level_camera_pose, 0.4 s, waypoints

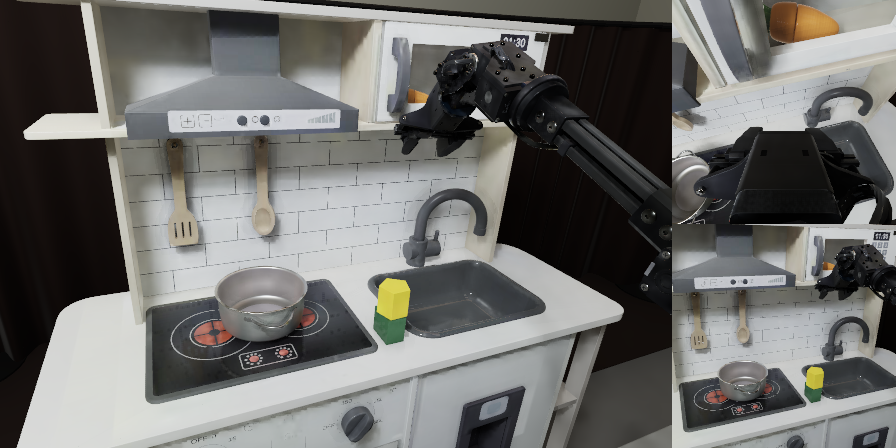R 117 108 544, -14 64 76, 99 5 14, 37. Camera 355, 2 38 93, 100 -4 0
R529527386486564576599505514037

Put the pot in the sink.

R513549374488589544599509509038
